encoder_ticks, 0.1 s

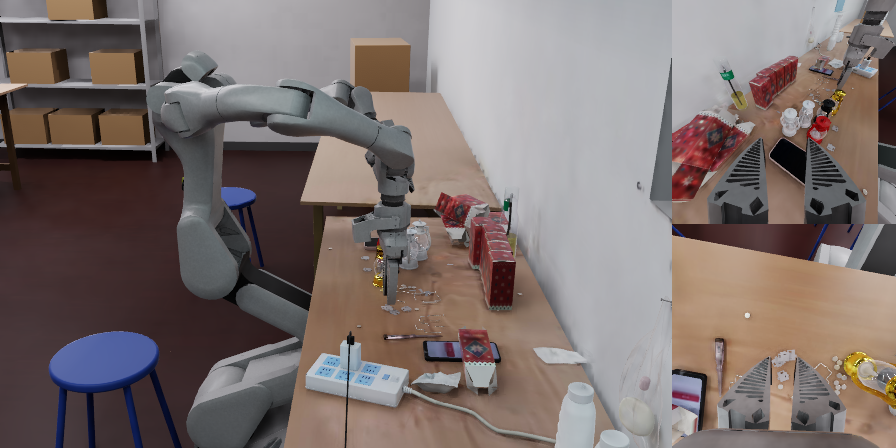R joints 22 -36 -129 -82 -24 55 41, 499 -193 44, 0 0 -100, -21 98 0, 43. L joints 89 70 -15 -112 -37 47 -58, 516 275 171, 42 -58 -70, -81 -59 0, 75. Camera 520 -1768 804, -9 93 -34, 100 10 0
2298,1640,585,1113,1772,2670,2519,43,3061,2848,1880,777,1630,2577,1383,75

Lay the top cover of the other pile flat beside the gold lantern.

2279,1639,584,1113,1757,2652,2511,38,3061,2848,1880,777,1630,2577,1383,75
